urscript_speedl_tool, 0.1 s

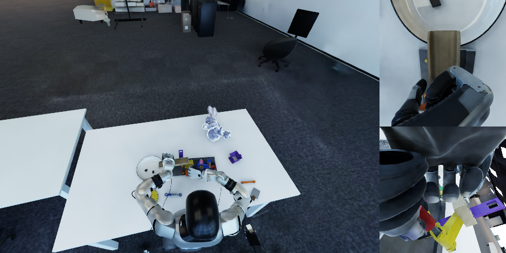R 37 946 463, -7 71 70, 98 -6 17, 15, tips 7 -82 133, 7 -110 131, 13 -77 86, 27 -80 86, 39 -82 70. L -114 926 498, 3 100 -1, -10 2 100, 54, tips 4 60 138, 0 128 135, 10 78 86, 25 81 82, 38 84 71. Camera 1011, 1 75 66, 100 -2 0

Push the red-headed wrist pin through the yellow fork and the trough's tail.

speedl(in_tool([0.015, 0.006, 0.015, 0.03, 0.03, 0.06]), a=5) # right
rq_move(255) # right
set_thumb([0.000, 0.000, 0.000]) # right
set_index([0.000, 0.000, 0.000]) # right
set_middle([0.000, 0.000, 0.000]) # right
set_ring([0.000, 0.000, 0.000]) # right
set_little([0.000, 0.000, 0.000]) # right
speedl(in_tool([0.000, 0.000, 0.000, 0.00, 0.00, 0.00]), a=5) # left
rq_move(73) # left
set_thumb([0.000, 0.000, 0.000]) # left
set_index([0.000, 0.000, 0.000]) # left
set_middle([0.000, 0.000, 0.000]) # left
set_ring([0.000, 0.000, 0.000]) # left
set_little([0.000, 0.000, 0.000]) # left
